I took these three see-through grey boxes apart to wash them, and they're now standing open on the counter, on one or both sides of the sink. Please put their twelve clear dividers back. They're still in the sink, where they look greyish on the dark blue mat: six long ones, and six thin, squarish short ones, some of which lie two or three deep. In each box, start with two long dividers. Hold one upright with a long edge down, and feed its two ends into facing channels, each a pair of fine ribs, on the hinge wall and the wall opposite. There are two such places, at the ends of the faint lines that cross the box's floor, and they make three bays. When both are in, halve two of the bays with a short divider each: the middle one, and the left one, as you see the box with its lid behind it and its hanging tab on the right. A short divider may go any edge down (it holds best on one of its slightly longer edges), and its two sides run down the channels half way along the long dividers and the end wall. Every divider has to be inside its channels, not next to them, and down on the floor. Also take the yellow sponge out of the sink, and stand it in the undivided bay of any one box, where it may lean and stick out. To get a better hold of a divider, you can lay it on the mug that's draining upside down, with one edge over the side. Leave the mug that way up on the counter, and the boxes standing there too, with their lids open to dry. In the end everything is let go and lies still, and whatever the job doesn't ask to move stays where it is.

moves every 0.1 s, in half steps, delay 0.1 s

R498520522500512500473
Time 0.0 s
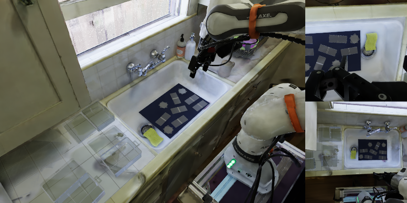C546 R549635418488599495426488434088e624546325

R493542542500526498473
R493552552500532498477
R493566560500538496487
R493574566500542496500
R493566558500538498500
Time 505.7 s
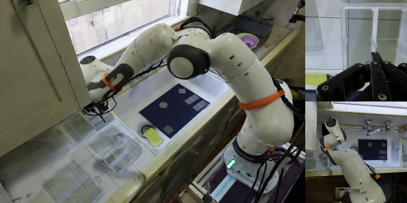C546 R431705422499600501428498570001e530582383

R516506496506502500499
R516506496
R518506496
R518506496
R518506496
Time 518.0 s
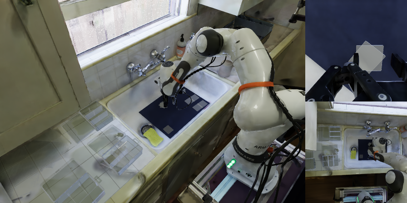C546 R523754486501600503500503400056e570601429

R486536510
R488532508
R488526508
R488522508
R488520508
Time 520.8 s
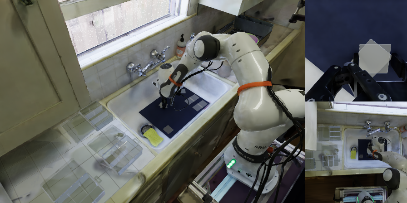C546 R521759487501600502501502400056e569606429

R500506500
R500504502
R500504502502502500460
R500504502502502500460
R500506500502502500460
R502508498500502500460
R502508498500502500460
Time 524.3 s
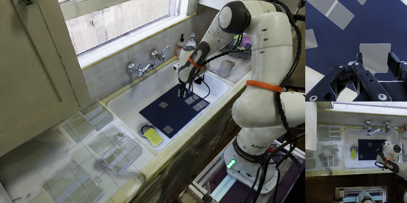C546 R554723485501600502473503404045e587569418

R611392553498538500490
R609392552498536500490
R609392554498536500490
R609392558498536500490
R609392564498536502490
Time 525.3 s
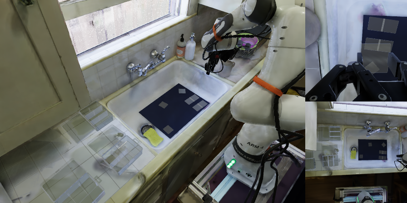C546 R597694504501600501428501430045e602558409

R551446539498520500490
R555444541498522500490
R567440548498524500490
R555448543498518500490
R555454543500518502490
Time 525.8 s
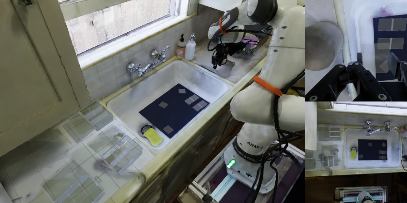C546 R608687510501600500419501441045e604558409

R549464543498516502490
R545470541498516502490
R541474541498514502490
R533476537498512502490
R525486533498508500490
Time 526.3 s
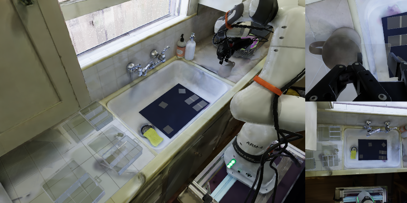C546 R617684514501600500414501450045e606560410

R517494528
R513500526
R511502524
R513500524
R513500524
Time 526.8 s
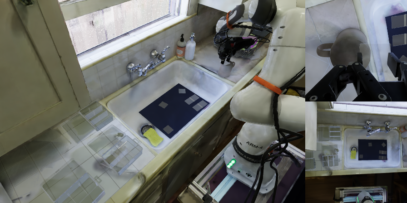C546 R619686515501600500412500452045e607562412

R511496524
R509492522
R508488520
R506484518
R504482518
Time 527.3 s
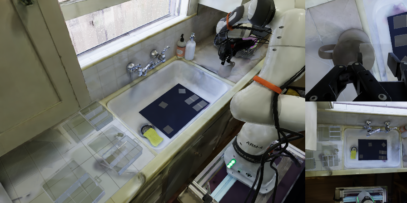C546 R621688517501600500412500452045e608563413

R504484514
R502490510
R500496504
hold
R500504498
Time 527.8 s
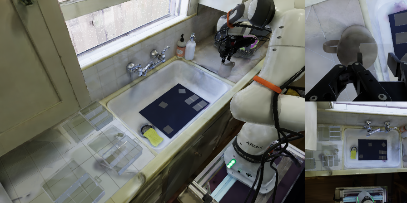C546 R621685519500600499412500452045e608564414

R502504498
hold
hold
hold
hold
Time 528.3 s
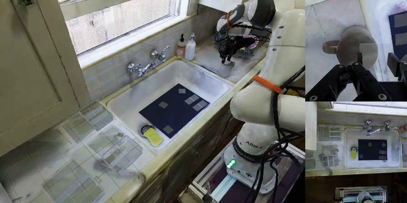C546 R621686518501600499413500451045e608564414

hold
R500504500
R502510500
R502516500
R502516502
R502518502
R502520504
R502516506
R504512508
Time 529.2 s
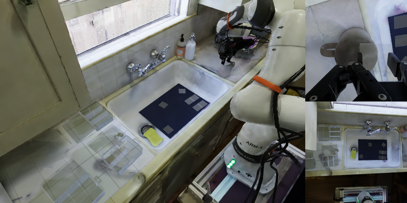C546 R621689517500600498413499451045e609565415

R504508510
R504504510
R504504508
R502504508
R502504506
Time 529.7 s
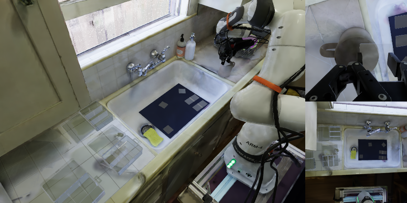C546 R621689518500600498413500451045e609566415

R502504502
hold
hold
hold
hold
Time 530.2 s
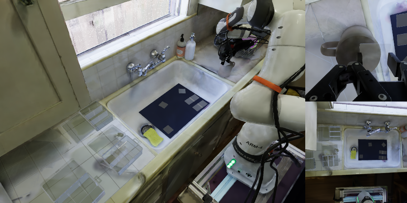C546 R622690519501600499413500451045e609566415

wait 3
R498500498
R498502498
hold
hold
R498502498500500500516
R498502498500500500516
R500502498500500500516
R500500500500502500509
hold
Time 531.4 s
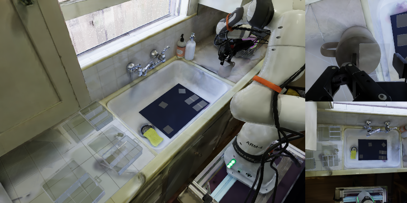C546 R621690519501600499413500451061e609566415

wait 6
R498482500
R496464498
R486446494
R476432485
R465440475506502492500
R457452465510502482500
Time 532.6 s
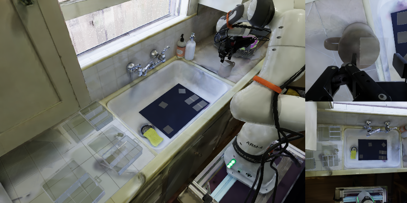C546 R620683520502600502413502451061e606563413

R455472459517502470500
R455488455523500461500
R455496453527500457500
R457498453529500455500
R461498455531500457500
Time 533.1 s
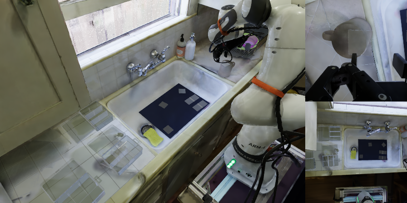C546 R611681517525595516417530453061e596556407

R465496459531500457500
R471498465531500459480
R477500471531500459480
R484504480531498457484
R492508488531498457494
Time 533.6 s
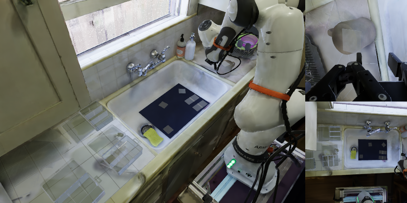C546 R605682512550580535431560460040e583555404

R502516496531500453500
R508520502531500451500
R512524510531498451500
R514524514531498451500
R514518520529496457500
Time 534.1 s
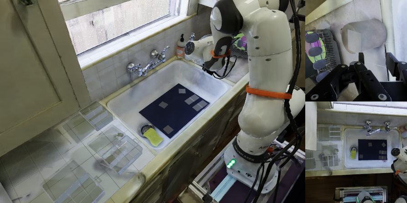C546 R604686509567559546449581471040e572558404

R513512524527496461500
R513504530521496468500
R513498530519496472500
R513494530517496476500
R513492528514496478500
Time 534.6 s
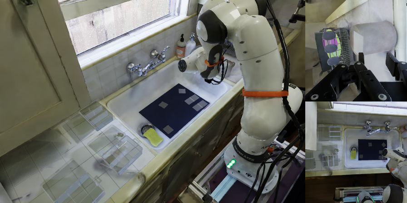C546 R607688509576538553467592481040e563567407

R515494528512498482500
R517494528510498486500
R521496530508496490500
R525496531506496492500
R519496526506496494500
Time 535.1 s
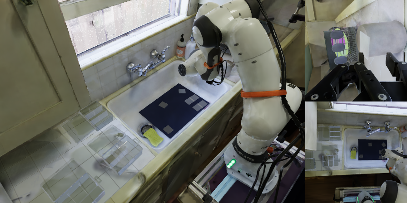C546 R610688512578530556474595485040e560570409

R517498524504498496500
R515500522
R515502524
R517502524
R519504526
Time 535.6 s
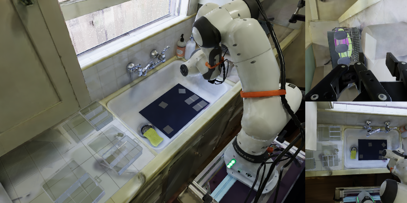C546 R613687513578528556476596486040e560571410

R517504524
R511506522
R508508518
R504510518
R502510516
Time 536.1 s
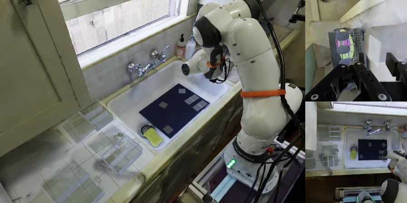C546 R615686514578527556476596486040e561571411

R502510516
R502508516
R502508514
R502508510
R498506506
R496504502
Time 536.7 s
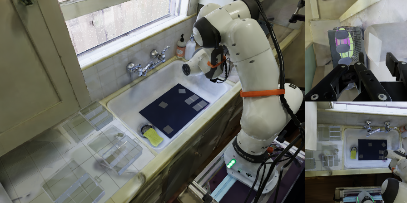C546 R616687516578527557476596486040e561572411

R496500500
R498498498
R500496496
R502496496
R502496496
R502496496
R502496496
R502496496
R502496496
R502496496
R500496496
R500496496
R500496496
R500496496
R500496496
R506496500
R510496504
R514496506
R518496508
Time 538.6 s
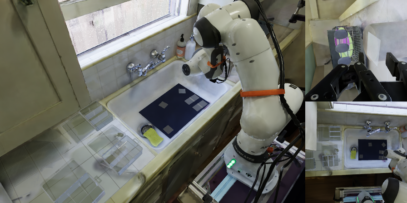C546 R616687517578527557476596486040e562573412

R520496510
R518498512
R512500512
R506502512
R500504510
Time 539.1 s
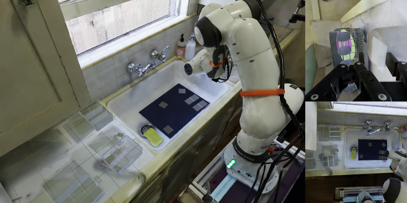C546 R619686517578526556477596487040e563572413

R498504510
R496504510
R496504510
R498504510
R500504508
R502504504
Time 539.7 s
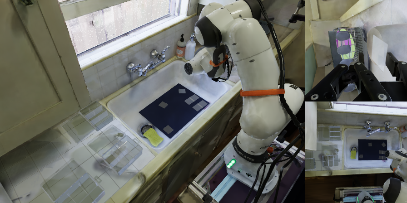C546 R619686518578527557476596487040e563572413

R502504502
hold
hold
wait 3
R500502502500498498460
R498502502500498498460
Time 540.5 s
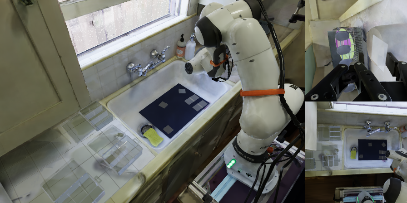C546 R619687518578528557476596486037e563573413

R498500502500500498463
R500500500500500500473
R500498500500500500483
R500498498500500500493
hold
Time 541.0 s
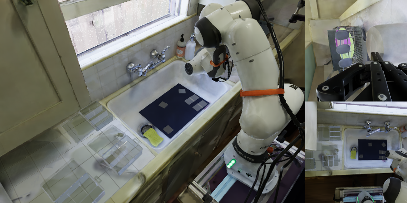C546 R619687519577527557476596486001e563572412

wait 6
R488478492
R478458484
R457450465498500506499
R441448445494500510499
R451458441492500508499
R448468429490502510499
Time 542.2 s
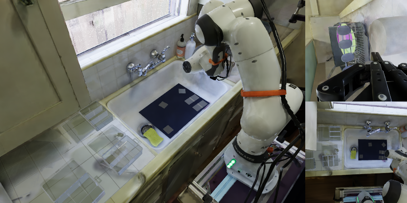C546 R613683518575529559474596486001e563569409

R444480421488502512499
R436486415488502514499
R450488429490502510499
R448488429490500512499
R446486425488500512499
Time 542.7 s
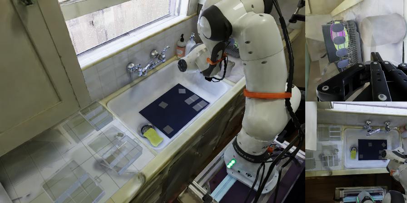C546 R601681507572537559467593481001e564560401

R438488419488500514499
R450486431488502510499
R446486431488500512499
R444486429488500512499
R436488425488500514499
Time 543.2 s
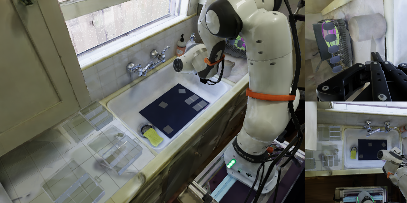C546 R591680499568544558462589477001e566555396

R449488437488500510499
R443488437488500512499
R441488437488500512499
R432490430486498514499
R447490443488498510499
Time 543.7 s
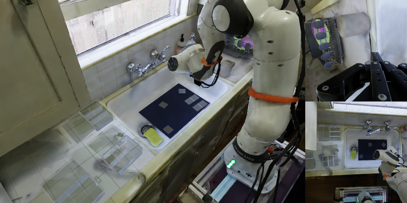C546 R578680489563553557455585472001e568550390

R443490443488498510499
R439490443488500512499
R427492438486498514499
R445492449488498510499
R441490449488498510499
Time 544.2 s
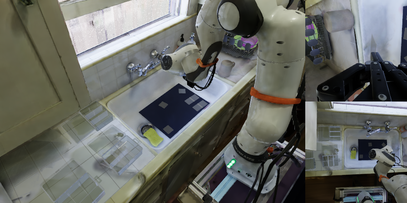C546 R566680482558560555450580467001e569548386

R439492449488498510499
R427494444486498512499
R443492455488498510499
R439492457488498510499
R433494458488498512499
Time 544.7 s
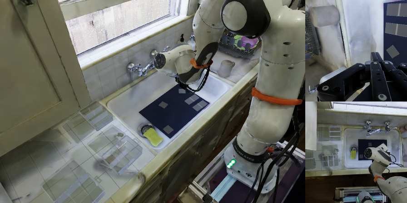C546 R553680475552567553445574462001e569546382

R421494456488498512499
R437492467490498510499
R433492466490498508499
R429494466488498510499
R417496464486498512499
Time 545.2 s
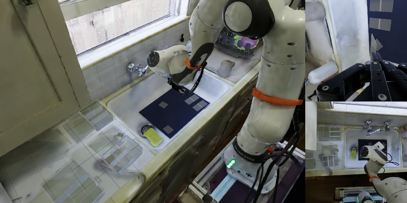C546 R541681469547572551440568458001e568546380

R435494473488498508499
R431496470488498508499
R427498468488498510499
R415500464488496512499
R433502472490496508499
